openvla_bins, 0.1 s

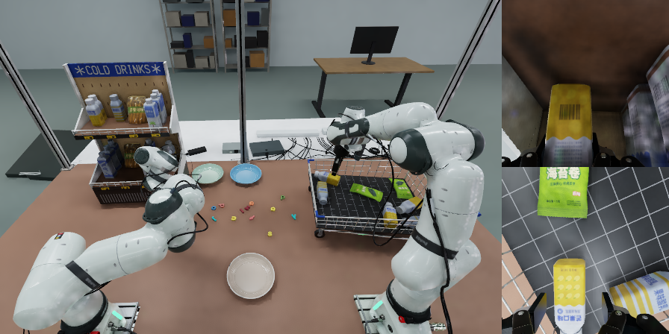R 441 21 1269, -2 79 62, -50 52 -69, 65. L -461 -55 1361, -2 -1 100, -100 6 -2, 46. Camera 996, 0 -79 -61

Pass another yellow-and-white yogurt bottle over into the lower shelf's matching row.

128 128 127 128 128 128 185 128 128 128 128 128 128 18
